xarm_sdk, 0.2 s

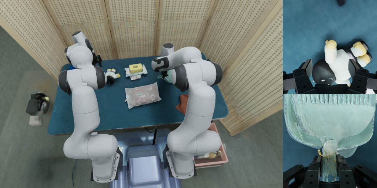R 618 -205 73, 0 0 -100, -97 -24 0, 20. L 684 338 128, -13 -23 -97, 87 -50 0, 60. Camera -171 0 1114, 51 -1 -86, -4 -100 -2
right.set_servo_cartesian([617.6, -204.6, 72.7, 179.8, -0.1, -76.0])
right.set_gripper_position(203)
left.set_servo_cartesian([683.8, 337.7, 128.0, 179.9, 15.0, 60.0])
left.set_gripper_position(602)

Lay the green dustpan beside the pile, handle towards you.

right.set_servo_cartesian([629.7, -201.1, 75.1, 179.9, 0.3, -61.5])
right.set_gripper_position(1)
left.set_servo_cartesian([684.1, 337.7, 127.9, 179.9, 15.1, 60.0])
left.set_gripper_position(598)
